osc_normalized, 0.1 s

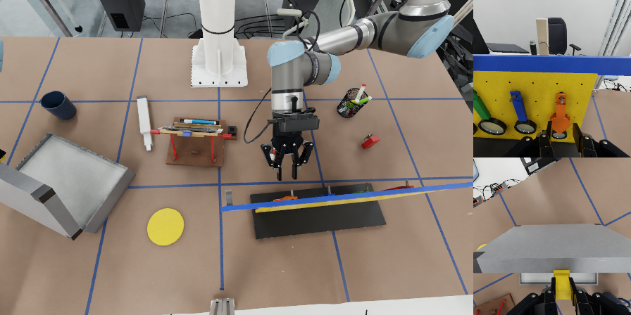R 591 -536 311, 1 -1 -100, -45 -89 0, 25. L 656 177 246, 77 4 -64, 5 -100 0, 40. Camera 849 3 804, -41 7 -91, 6 100 5

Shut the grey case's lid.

[-0.067, 0.035, -0.054, -0.034, -0.059, -0.001, 1.00, 0.000, 0.000, 0.000, 0.000, 0.000, 0.000, 0.09]
